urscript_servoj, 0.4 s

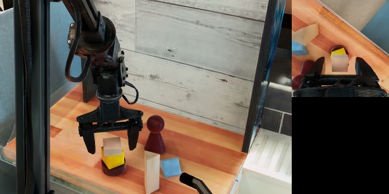R joints 23 23 25 3 40 -17, 284 123 61, 1 1 -100, -62 78 0, 55. Camera -142 -185 513, 71 41 -57, 50 -87 0
servoj([0.4032, 0.3965, 0.4405, 0.0496, 0.6900, -0.3041])
rq_move(3)

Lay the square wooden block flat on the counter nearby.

servoj([0.4032, 0.3990, 0.4405, 0.0496, 0.6887, -0.3041])
rq_move(184)
